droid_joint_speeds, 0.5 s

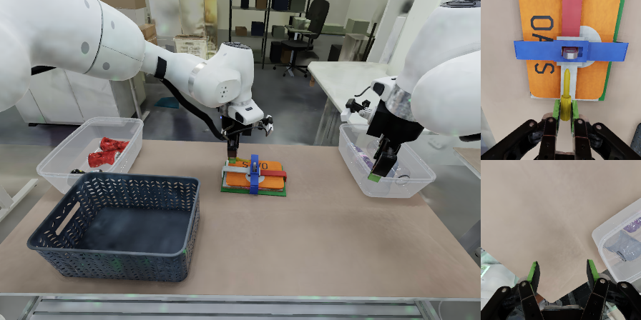R joints 22 -41 -4 -150 -12 116 -34, 357 -329 203, 15 -9 -98, 85 -50 17, 70. L joints -9 26 -32 -96 17 120 50, 538 18 81, -1 1 -100, -100 7 1, 14. Camera -82 23 555, 79 -4 -61, -1 -100 5

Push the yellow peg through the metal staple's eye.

[0.00, 0.00, 0.00, 0.00, 0.00, 0.00, 0.00, 0.17, 0.00, 0.03, 0.01, -0.03, 0.03, 0.05, -0.02, 1.00]
